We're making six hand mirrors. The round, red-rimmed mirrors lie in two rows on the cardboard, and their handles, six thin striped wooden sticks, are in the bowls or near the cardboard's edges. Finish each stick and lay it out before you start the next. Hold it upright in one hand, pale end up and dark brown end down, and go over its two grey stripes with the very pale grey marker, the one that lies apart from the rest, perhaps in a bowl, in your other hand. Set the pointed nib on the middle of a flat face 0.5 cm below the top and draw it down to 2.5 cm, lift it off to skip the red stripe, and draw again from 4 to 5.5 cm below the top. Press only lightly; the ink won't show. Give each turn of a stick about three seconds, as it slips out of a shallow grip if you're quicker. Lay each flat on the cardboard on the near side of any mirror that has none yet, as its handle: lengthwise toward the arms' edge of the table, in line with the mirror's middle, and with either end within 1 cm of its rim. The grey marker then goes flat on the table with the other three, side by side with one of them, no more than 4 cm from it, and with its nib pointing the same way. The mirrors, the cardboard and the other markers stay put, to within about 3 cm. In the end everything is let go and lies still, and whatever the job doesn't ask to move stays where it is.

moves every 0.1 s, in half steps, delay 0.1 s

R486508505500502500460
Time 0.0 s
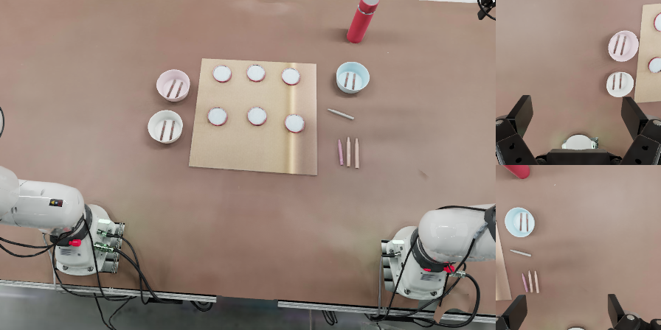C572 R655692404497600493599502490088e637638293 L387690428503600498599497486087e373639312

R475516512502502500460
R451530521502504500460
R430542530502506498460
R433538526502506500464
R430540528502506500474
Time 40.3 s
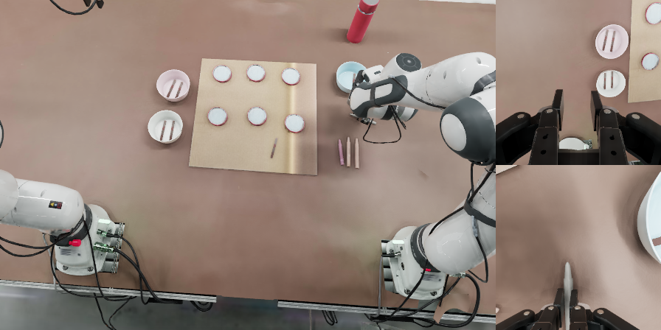C572 R604806393494600503539500592009e615651320 L402701422502600497599498483029e374638308

L561542456
L569546454
L558536460
R500498500 L560538458504498496500
R500494500 L562538458
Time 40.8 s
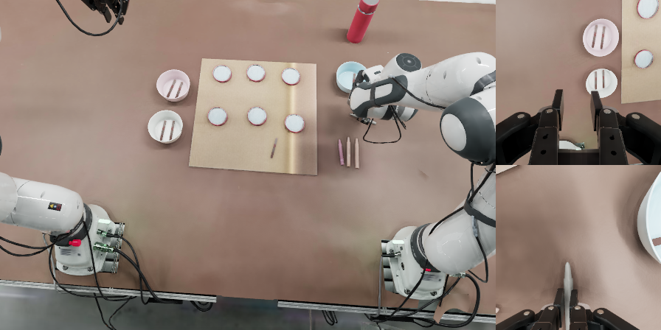C572 R604806393494600503539500592009e615651320 L413709416501600497598498482029e375637304

R500492500 L569544454504498496500
R500492500 L558536460
R500476500 L560536458
R500462500 L562538458504496496500
R500450500 L569542456504496496500
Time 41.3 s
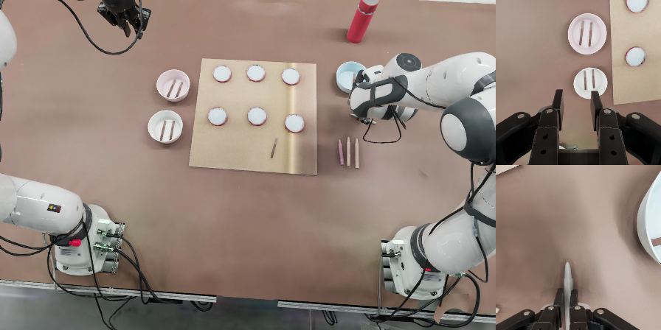C572 R604805394494600503539499592009e616650319 L425716411501600498598498481029e376637302

R502452496 L556534460504496496500
R504438494498504498491 L558536460
R503426492500506498491 L560538460
R501414492500510500491 L568544458502498496500
R501428490500508500491 L556536462
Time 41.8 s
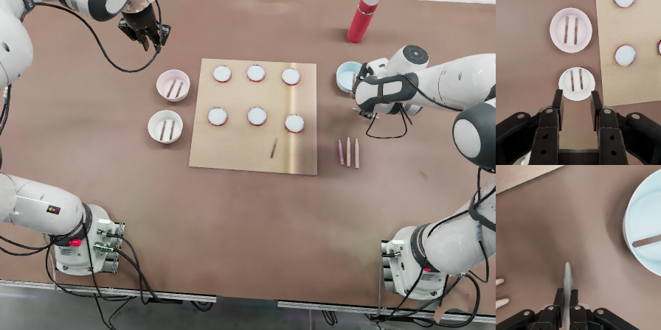C572 R604796395492600504540499592009e619646314 L436724405501600499598498480029e378637301

R499422488500510500491 L560538464
R501418488502510498491 L564542466502496496500
R499410490502512498491 L574548465502496494500
R499424490502510500491 L560542470
R493422490502510500491 L562544470
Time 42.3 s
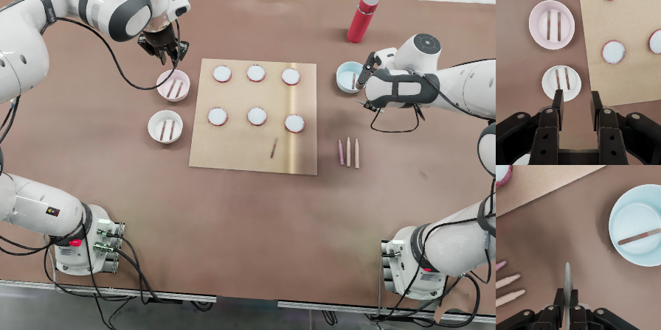C572 R603784395491599506544499590009e624641304 L446730399501600500598499479029e379637301

R492420493500510500491 L566546470
R488414493500512500491 L574550465500498496500
R490428497500510498491 L562542470
R482424501502510498491 L564544470
R476422503502512498491 L564546472
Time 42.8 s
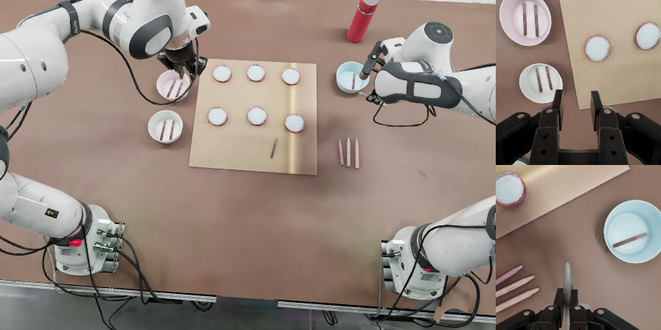C572 R601769394488599508548499587009e631638294 L459739392503600500598497478029e382638304

R468416506502512500491 L570550470
R472430508502510498491 L557542476
R466430508502510498491 L557544476
R461430510502512498491 L561546478504498500500
R453426511502514498491 L568548474
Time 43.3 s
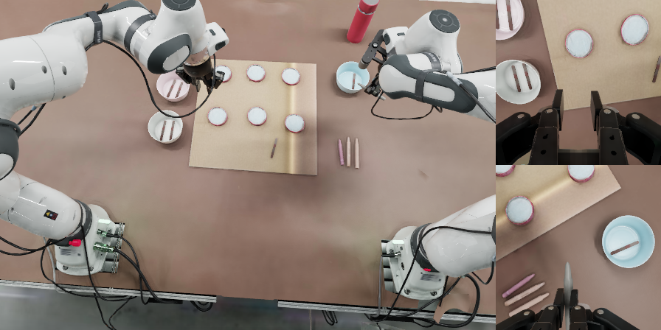C572 R595757394486599510553499585009e634637287 L470747386504600499598496479029e386639308

R461440510502512496491 L557540480
R457440513502512496491 L561542478502500500500
R453440513502512498491 L565542480
R443436516502512498491 L575546477
R455446513500510498491 L565538484
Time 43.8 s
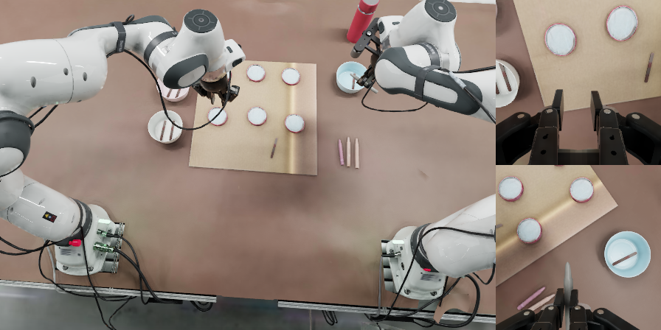C572 R586747395485598513558498582009e635636284 L481755380504600500597496477029e390641313

R451444513500512498491 L569540482
R449444515502512498491 L573542481502500500500
R439438516502514498491 L579546477
R451450513502512496491 L567538482
R449448513500512496491 L571540480
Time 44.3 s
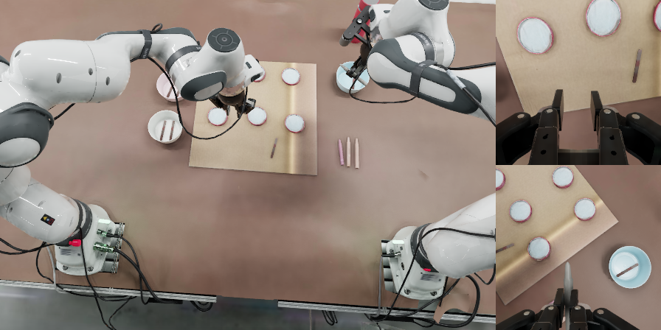C572 R576737397483597515561499579009e634636283 L492763374503600500597497476029e396645320

R447446517502514498491 L573542481
R441442520502514498491 L581546477
R451454519502512496491 L567538482
R449454521500512496491 L571542482502498498500
R445454523500514496491 L573544483
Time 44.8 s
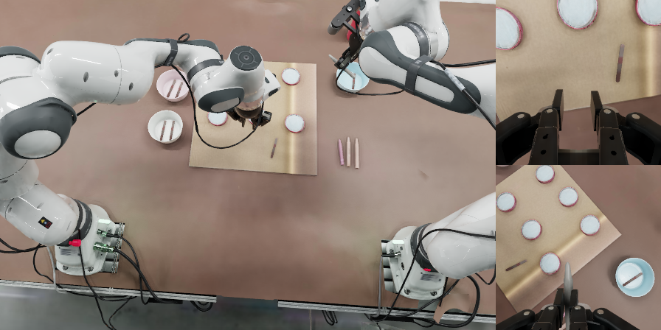C572 R565727397481597517565500576009e633636283 L504770368503600500597497476029e404650325

R436450528502514496491 L579548481
R446462529502512496491 L565540486
R454470529502514496491 L567546484502500500500
R462476528500514496491 L567550486
R462476528500516496491 L573556483
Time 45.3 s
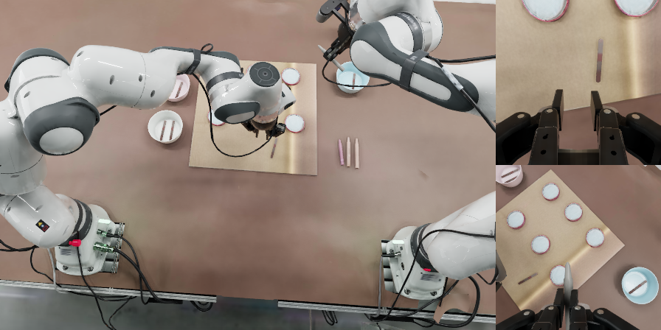C572 R556719398479596519569501573009e631636284 L515778362503600500597497475029e412656329

R470482526500514494491 L561548488
R471484524502514496491 L554554493
R475488524502514496491 L542554499504498498500
R479490521502514496491 L534552504
R481492523502512496491 L528544504
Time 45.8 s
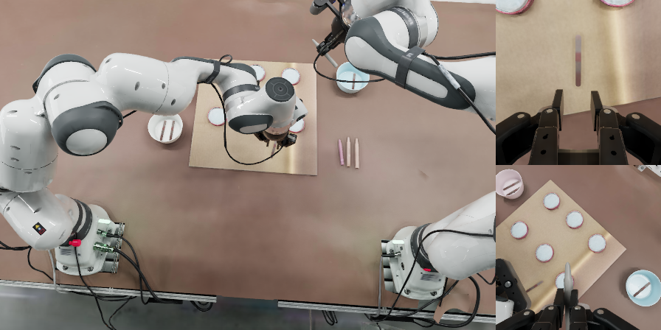C572 R551715399478595520573502569009e630637285 L523788358503600499596497474029e420664331

R485496523502510494491 L520538507
R489500523502508494491 L517530509
R491502523502508494491 L513526509
R491504521502508494491 L511522509506498498500
R491504521502508494491 L510518507
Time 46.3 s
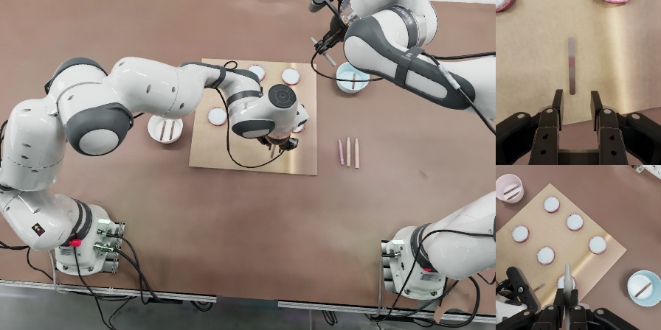C572 R550714399478595521574503567009e629637285 L525794358503600500596497473029e423668333

R491504521502506494491 L510518507
R491502519502506494491 L508518505
R495502516 L508518507504500500500
R501500510 L508514507
R504500504 L508510507
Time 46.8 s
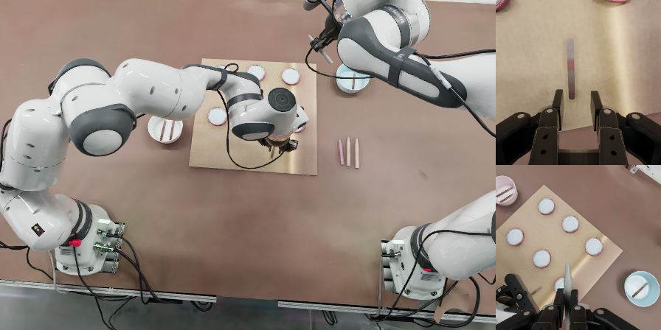C572 R548714402481595523576500565009e628637287 L525797358503600500596497473029e424669333

R508498498 L508506507
R506496496 L508504507
R504498494 L508504507
R502498494 L508504507
R502498494 L508504505
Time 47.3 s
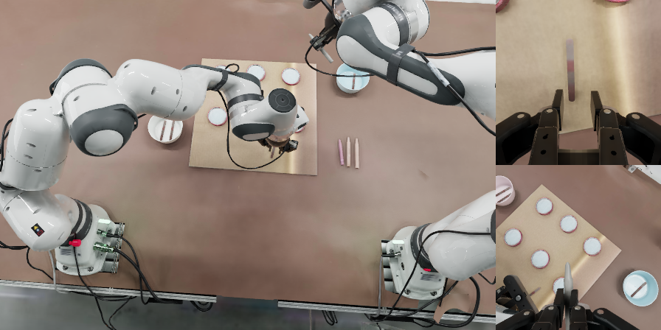C572 R549714402482596522576500565009e627637288 L525798359503600501596497472029e424670333

R504498494 L506502504
R504498496 L504502502
R504498496
R504498496
R504498496
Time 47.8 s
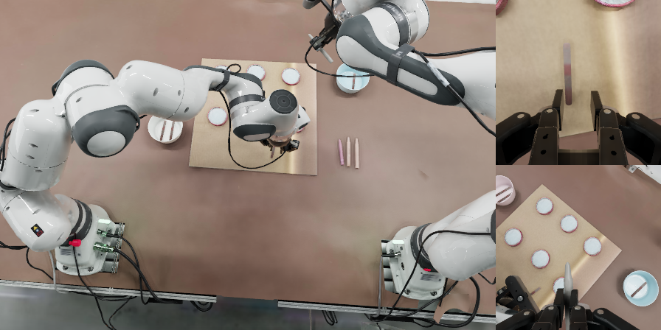C572 R549714402482596522576500565009e627637288 L526798359504600502596497473029e425670333

R504500496
R504500496
R502502496
R502504496
hold
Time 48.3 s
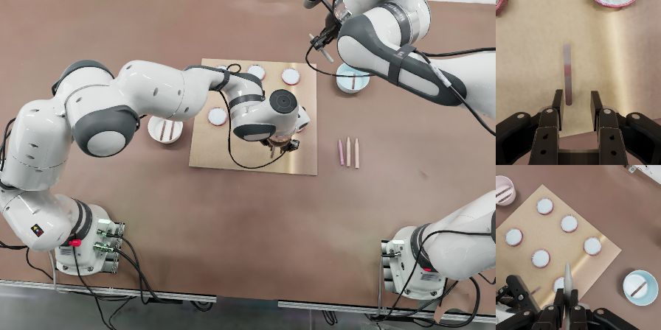C572 R549714402481596522576500565009e628637288 L526798359504600502596497473029e425671333

hold
hold
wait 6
L494512496
L488522495498500502500
L488522495
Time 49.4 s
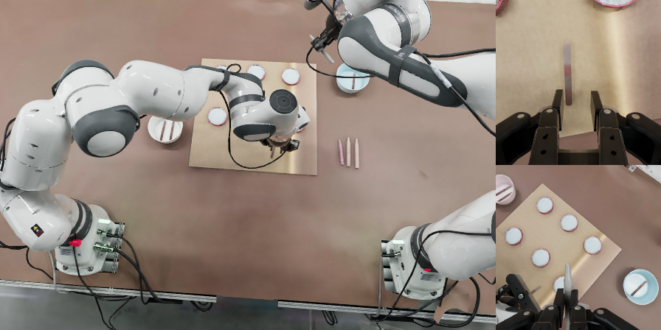C572 R549714402481596522576500565009e628637287 L526799359504600502596497473029e425671333

L486528495498500504500
L486528493
L486526495498500504500
L488524493
L488522495
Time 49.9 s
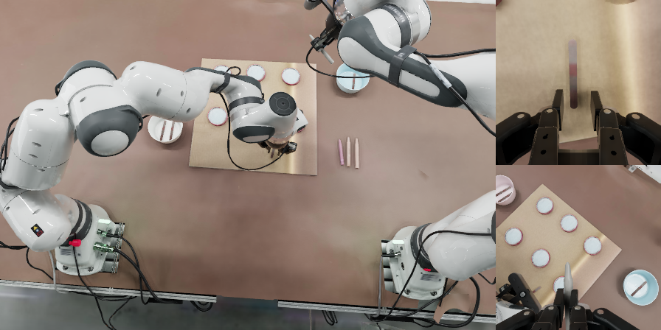C572 R549714402481596522576500565009e628637287 L524803358502600501596499473029e426672334

L490516495
L492514495498500502500
L490514495
L490514495
L492512495
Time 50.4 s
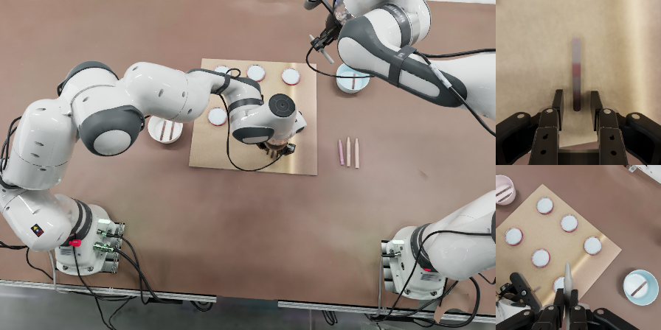C572 R549714402481596522576500565009e628637287 L523805358501600500596499473029e426673334

L492510495
L494508494
L494506496
L494504496
L494504496
L494504496
L494504496
L494504496
L496504496
L494504496
L494504496500500502480
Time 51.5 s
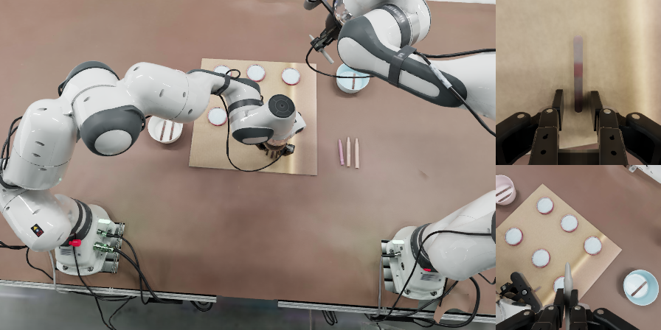C572 R549714402481596522576500565009e628637287 L523806358500600500596500473029e427674334

L494504496500500502480
L494504496500500502481
L496504494
L496504494
L496504494
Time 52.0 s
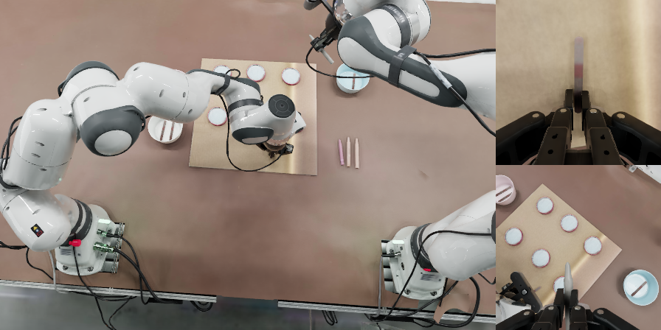C572 R549714402481596522576500565009e628637287 L523806358500600500596500473009e427674334

L496504494
L496504494
L496504494
L496504494
L496504494
L496504494
L496504494
L496504494
L496504494
L496504494
L496504494
L496504494
L496504494
L496502494500500502491
L496500494500500502491
L496496494500500502492
L496490494500500502493
L496472494500500502493
L496454494
L496438494
L492424495
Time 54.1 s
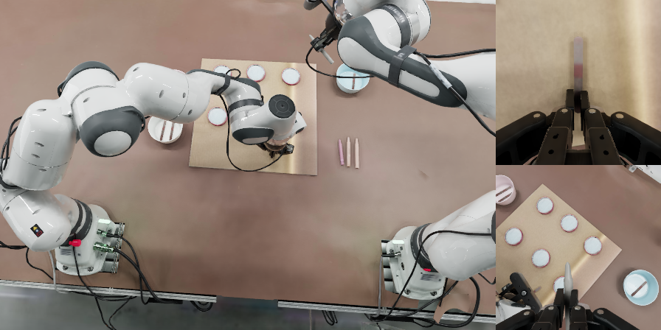C572 R549714402481596522576500565009e628637287 L523805358500600501596500473007e427673334

L490418493494504500493
L487416491490510497493
L485418489485522489493
L481422491481530485493
L482422495479536479493
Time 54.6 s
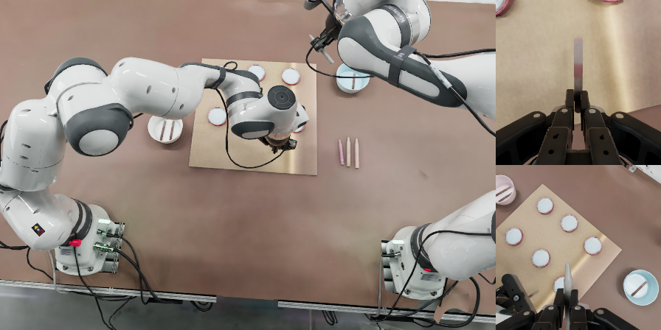C572 R549714402481596522576500565009e628637287 L525793358504600499594496467007e422667333

L486424497478540473493
L488424497480542469493
L488424497482542469493
L488424497484542467493
L488424499486542465493
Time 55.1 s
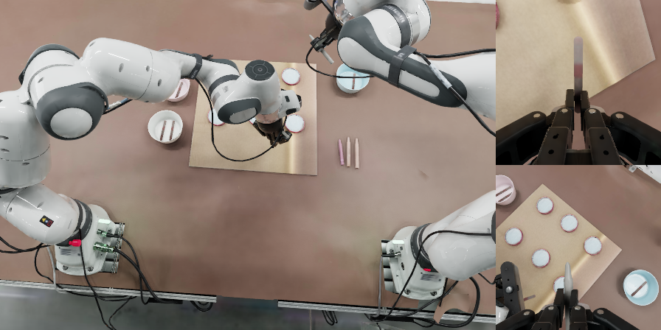C572 R549714402481596522576500565009e628637287 L523782359518597485581476447007e410662338

L486424503488542463493
L484424507490542461493
L483424511492540460493
L483424515493540458493
L485426517493538456493
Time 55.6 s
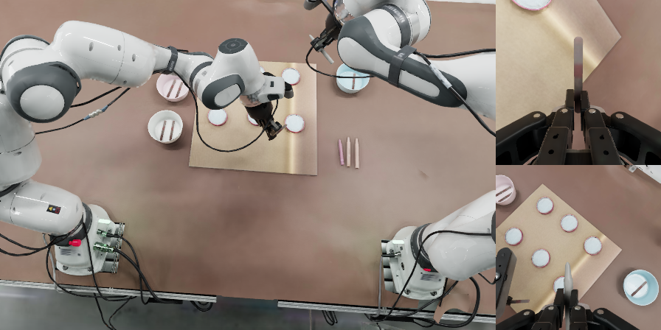C572 R549714402481596522576500565009e628637287 L520771361533590472557457430007e398660344

L489428519493538454493
L491432521493536452493
L491432523493536450493
L492432525493534446493
L490430527493534446493
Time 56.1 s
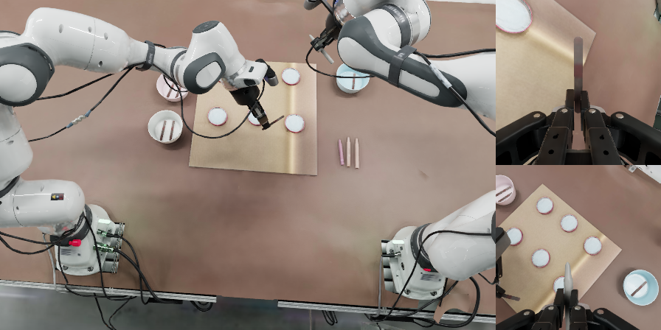C572 R549714402481596522576500565009e628637287 L516763366546580462528447420007e384661350

L488428529493534444493
L488426529495532444493
L488422531494530442493
L486420533496530440493
R490498495500496500491 L484418537498528438493
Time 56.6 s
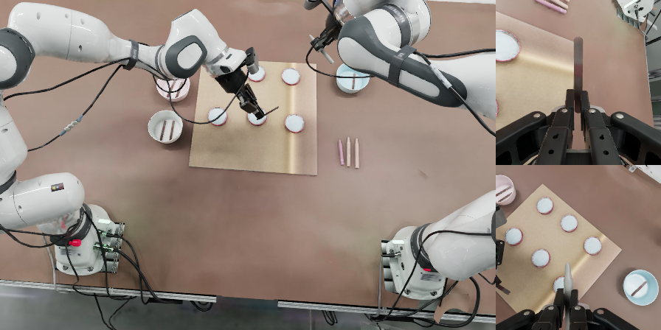C572 R549714402481596522576500565009e628637287 L511758371557567453499443418007e371669359

R481496487500494500491 L483414541500526438493
R458492471500492500491 L483412547500524436493
R439490456498490500491 L481410549502524436493
R450490463498492500491 L489422541501516450493
R443486457498494500491 L488428539501512454493
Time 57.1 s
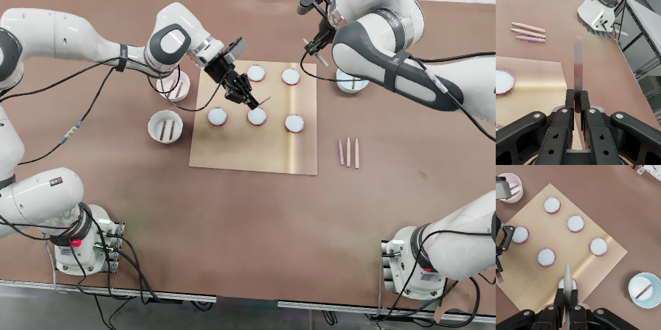C572 R545714399481596522574499567009e627637287 L507751375567549444469450419007e358682366

R437484452498496500491 L488430539503512456493
R431482446498496500491 L484428539505512456493
R424482441498494500491 L479428543507512453493
R422482439498494498491 L475428548507510451493
R428484442 L475428548507508453493
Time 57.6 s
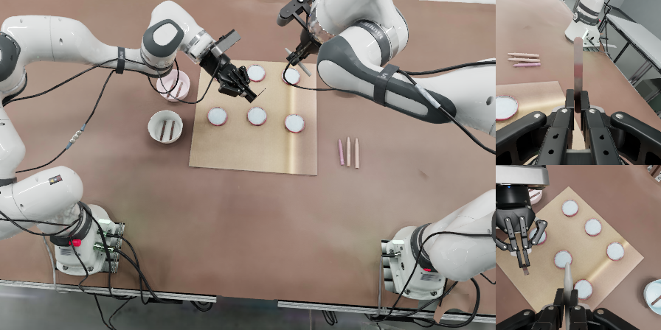C572 R531712389478595522570500571009e626637286 L505746379572534439452462421007e352694369

R449488459 L479436541504506462493
R456490467496498498491 L477434542505506460493
R460492472496496498491 L475432544507506457493
R462494474496496498491 L473432546507506455493
R469494480 L475438542506504464493
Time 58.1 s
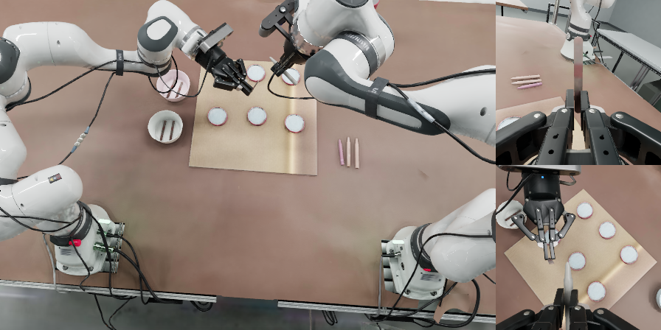C572 R522710381478595521568500573009e624637285 L503742383575522437442474422007e348703371

R473496482496498498491 L475440542506502464493
R477496483 L474440540506502464493
R479496483496498498491 L474440540506500464493e480530497
R481494483496496496491 L472442540506500466493e482524497
R483494485 L474444538504500470493
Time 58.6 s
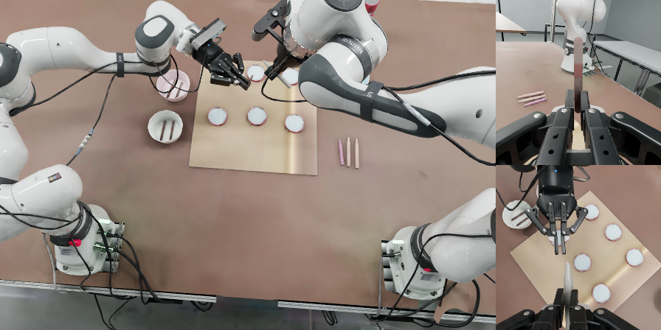C572 R518710379477595521566500575009e623637286 L501739386576512436438486423007e346710371

R483494487 L474442536504500470493
R483496487496494498491 L474440538504500468493
R483496487498494498491 L474440538502500468493e488508497
R487498489496494498491 L476442536500498472493e490504497
R489496491 L478448531499498478493
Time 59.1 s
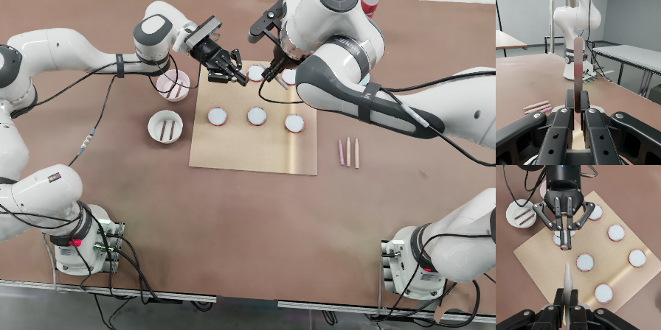C572 R516709377477595520565500576009e623637286 L500737388576506436436495424007e346712371

R492496495 L480454527499498484493
R492496495 L480456525501498486493
R492498495 L480456527501498486493
R494498492 L481462523501498488493
R494498494 L487472517500498492493
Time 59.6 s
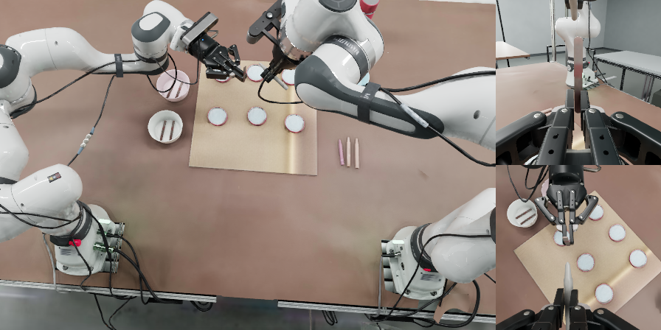C572 R516709377477595520564500576009e622637286 L498733390577502436436498423007e345712371

R494498496 L494484506
L502494500
L504500496
L504502496
L504502496
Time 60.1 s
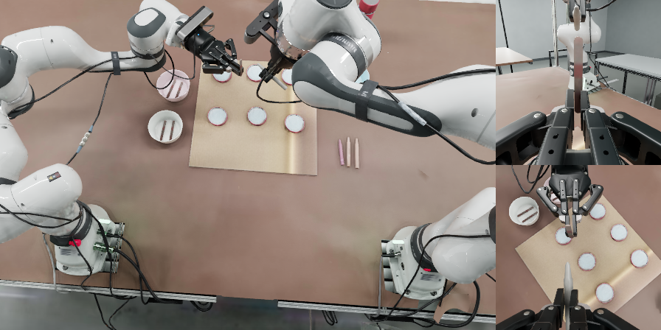C572 R515709377478596518563500577009e622638287 L496730392577500437437500423007e344712370

L506502496
L504502496
L504502498
hold
hold
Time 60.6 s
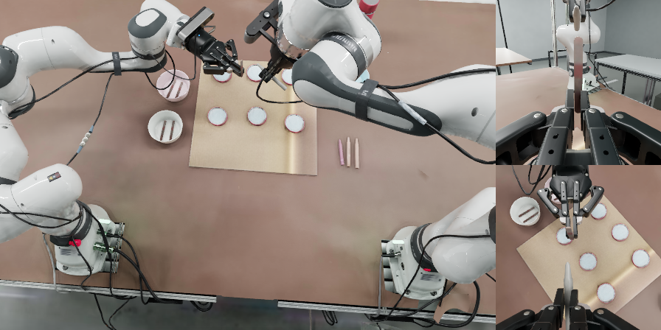C572 R515709377477596518563501577009e622638287 L497730391577499436436500423007e344712371

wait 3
R494508506
R485518513
R475528520
R466534526
R462532530
